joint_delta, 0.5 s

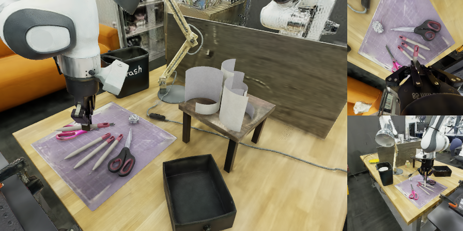R joints 3 15 10 -151 17 160 -136, 381 104 104, -12 12 -99, -75 -66 1, 12. Camera 190 -381 486, 61 51 -61, 64 -77 -1

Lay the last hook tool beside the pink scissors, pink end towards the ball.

R510680533633328480356488
